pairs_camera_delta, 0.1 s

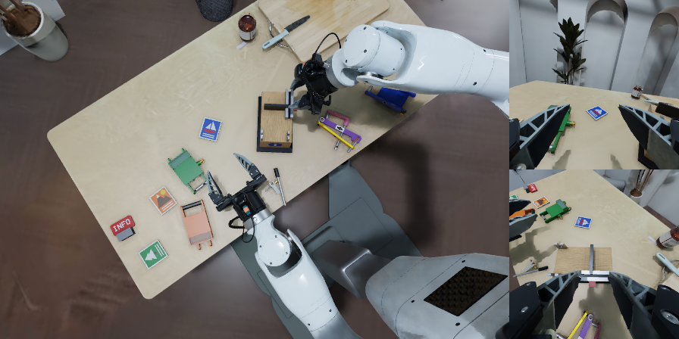R 106 -190 794, -50 12 86, 4 -99 16, 41. L -84 -12 806, -54 -81 22, 82 -56 -6, 79. Camera 903, 0 -17 -99

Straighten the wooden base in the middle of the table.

R: position x=-3 y=+1 z=+2 rotation rx=-0.1 ry=+0.2 rz=-0.4 grip=-1
